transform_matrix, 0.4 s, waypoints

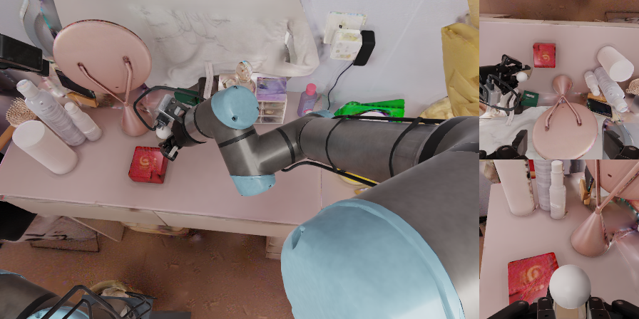R 440 227 103, 19 61 -77, 95 -30 0, 31. L 371 358 432, 47 -2 -88, 2 100 -1, 88. Camera 74 4 771, 43 5 -90, 6 -100 -3
right matrix: 0.236 0.953 0.192 0.440 0.729 -0.304 0.614 0.227 0.643 -0.005 -0.766 0.103; gripper: 0.031
left matrix: -0.883 0.022 0.468 0.371 0.014 1.000 -0.020 0.358 -0.469 -0.011 -0.883 0.432; gripper: 0.088

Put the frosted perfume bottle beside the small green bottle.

right matrix: 0.483 0.779 0.400 0.467 0.595 -0.627 0.503 0.040 0.643 -0.005 -0.766 0.087; gripper: 0.000
